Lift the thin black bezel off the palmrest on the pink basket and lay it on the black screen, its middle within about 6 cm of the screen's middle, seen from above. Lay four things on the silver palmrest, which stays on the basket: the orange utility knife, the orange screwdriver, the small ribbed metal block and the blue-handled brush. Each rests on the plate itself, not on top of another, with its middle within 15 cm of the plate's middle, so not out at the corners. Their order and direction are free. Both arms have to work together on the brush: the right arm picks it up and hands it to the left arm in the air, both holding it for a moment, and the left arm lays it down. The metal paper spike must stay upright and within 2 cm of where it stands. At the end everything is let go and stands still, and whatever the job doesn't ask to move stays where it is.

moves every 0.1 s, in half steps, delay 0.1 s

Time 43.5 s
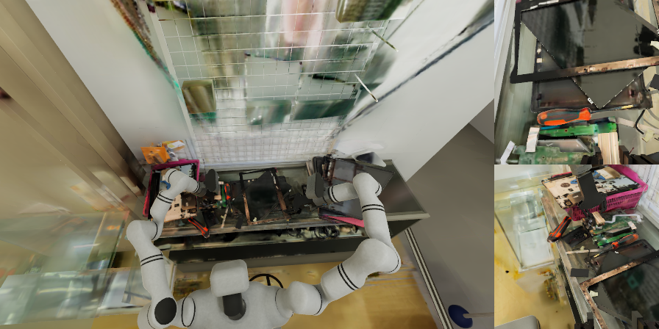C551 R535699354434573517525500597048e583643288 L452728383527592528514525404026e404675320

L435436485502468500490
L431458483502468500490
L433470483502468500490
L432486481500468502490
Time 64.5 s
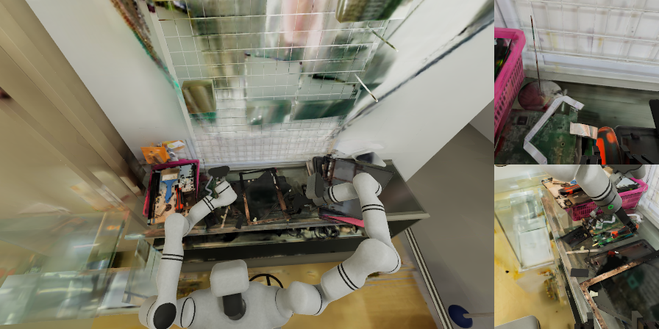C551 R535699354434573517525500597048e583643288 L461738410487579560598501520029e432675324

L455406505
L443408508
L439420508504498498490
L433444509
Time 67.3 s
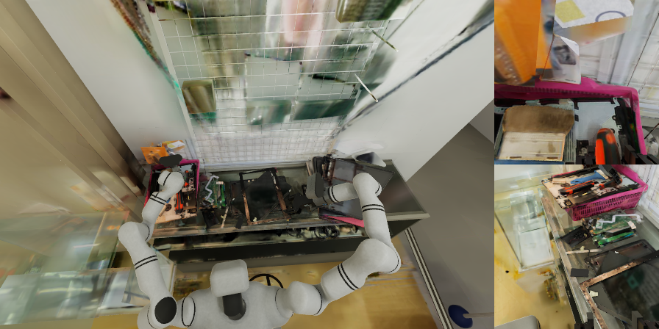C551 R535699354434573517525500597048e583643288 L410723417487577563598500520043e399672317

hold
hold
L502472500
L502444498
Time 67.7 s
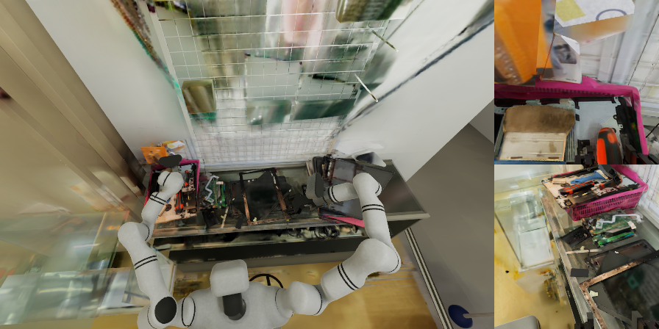C551 R535699354434573517525500597048e583643288 L409723417488577563598500519044e399672316

L502416478
L504408458
L500420460
L499438468
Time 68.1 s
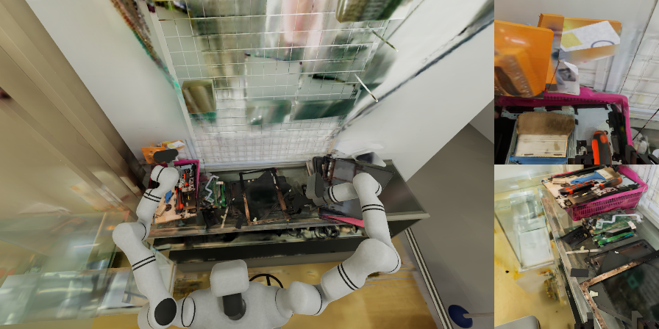C551 R535699354434573517525500597048e583643288 L410706410488577563598500519044e400664314

L500468482
L501488494
hold
hold
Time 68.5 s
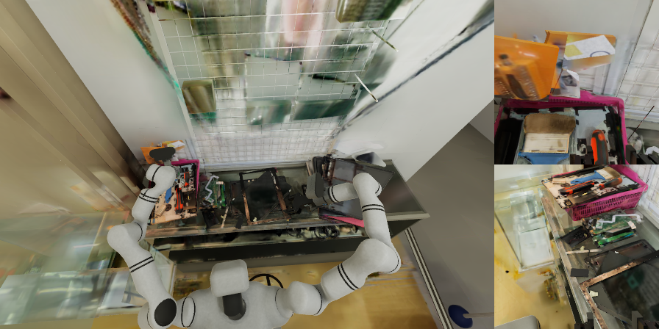C551 R535699354434573517525500597048e583643288 L410702408488577563598500519044e399661313

hold
hold
hold
hold
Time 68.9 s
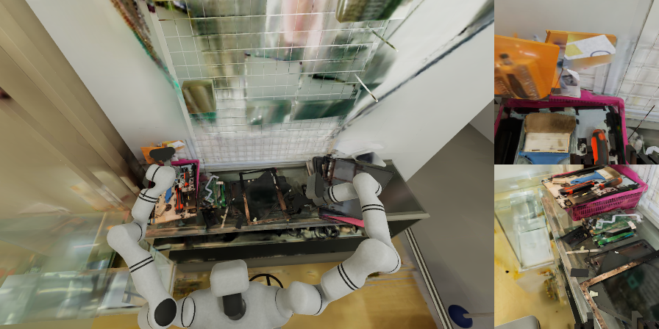C551 R535699354434573517525500597048e583643288 L410702408488577563598500519044e399661313

hold
hold
hold
hold
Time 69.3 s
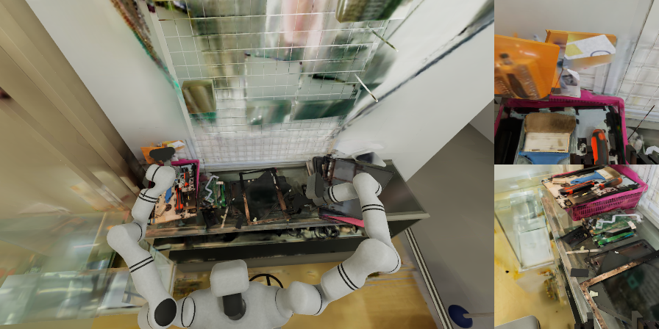C551 R535699354434573517525500597048e583643288 L410702408488577563598500519044e399661313

hold
hold
hold
hold
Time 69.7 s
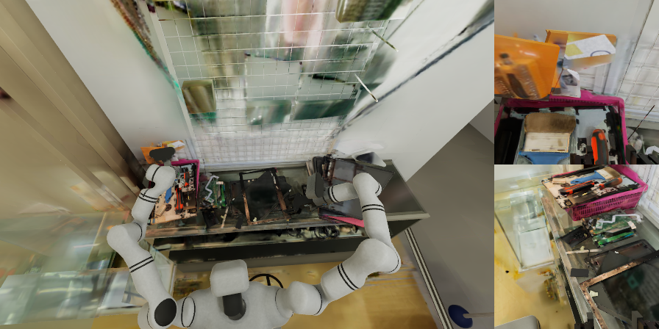C551 R535699354434573517525500597048e583643288 L410702408488577563598500519044e399661313

done
